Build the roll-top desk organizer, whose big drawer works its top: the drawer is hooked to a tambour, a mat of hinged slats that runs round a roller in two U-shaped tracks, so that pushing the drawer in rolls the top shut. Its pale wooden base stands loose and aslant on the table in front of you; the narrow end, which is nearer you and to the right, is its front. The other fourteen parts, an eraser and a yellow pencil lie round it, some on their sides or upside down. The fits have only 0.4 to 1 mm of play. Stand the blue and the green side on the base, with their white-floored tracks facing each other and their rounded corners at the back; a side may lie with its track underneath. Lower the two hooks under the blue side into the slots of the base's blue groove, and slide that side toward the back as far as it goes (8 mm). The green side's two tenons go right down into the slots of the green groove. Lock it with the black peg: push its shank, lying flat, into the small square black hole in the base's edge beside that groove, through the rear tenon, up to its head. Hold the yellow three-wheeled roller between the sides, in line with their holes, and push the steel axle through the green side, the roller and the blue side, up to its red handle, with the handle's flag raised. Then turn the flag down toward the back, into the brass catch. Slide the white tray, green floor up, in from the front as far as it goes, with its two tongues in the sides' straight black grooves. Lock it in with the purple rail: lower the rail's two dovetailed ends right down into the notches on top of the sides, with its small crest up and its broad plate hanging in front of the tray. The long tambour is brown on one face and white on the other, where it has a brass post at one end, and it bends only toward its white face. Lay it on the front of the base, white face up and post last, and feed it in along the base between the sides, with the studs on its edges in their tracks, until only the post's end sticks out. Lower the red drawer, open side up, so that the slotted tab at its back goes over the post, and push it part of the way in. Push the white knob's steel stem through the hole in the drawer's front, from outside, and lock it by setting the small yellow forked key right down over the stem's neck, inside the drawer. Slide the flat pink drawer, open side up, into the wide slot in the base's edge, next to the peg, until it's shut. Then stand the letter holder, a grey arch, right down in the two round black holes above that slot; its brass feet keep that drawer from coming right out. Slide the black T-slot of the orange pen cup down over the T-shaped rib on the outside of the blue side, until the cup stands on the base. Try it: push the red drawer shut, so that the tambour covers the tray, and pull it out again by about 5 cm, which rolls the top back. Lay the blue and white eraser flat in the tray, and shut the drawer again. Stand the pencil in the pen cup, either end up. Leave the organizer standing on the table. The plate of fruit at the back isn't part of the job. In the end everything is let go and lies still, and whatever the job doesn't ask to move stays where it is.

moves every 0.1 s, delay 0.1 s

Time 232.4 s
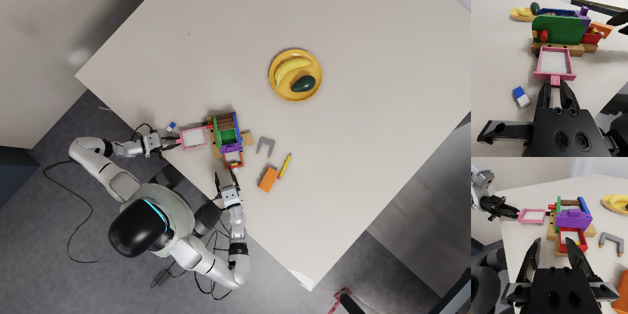C588 R489810252467527591594505533045e500780167 L449824280590539519520501402016e381773267

L500509494
L501509495
L502511494
L500511494
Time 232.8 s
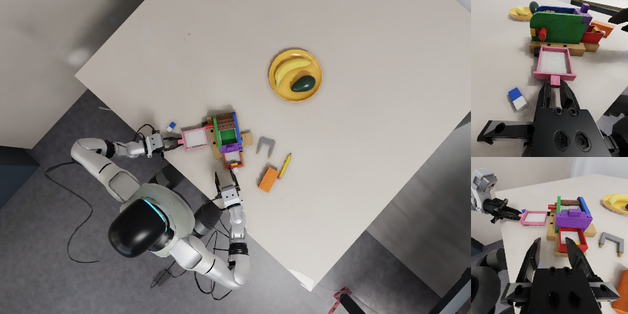C588 R489810252467527591594505533045e500780167 L451826280590539519520502402016e381775266

L499508494
L497506495
L497504495
L497504495
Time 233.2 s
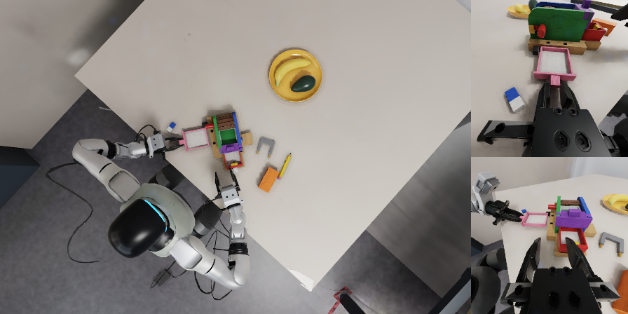C588 R489810252467527591594505533045e500780167 L451827279590540518519502402016e381777266

L497503495
L498503495
L498503496
L498502497
L499501498
hold
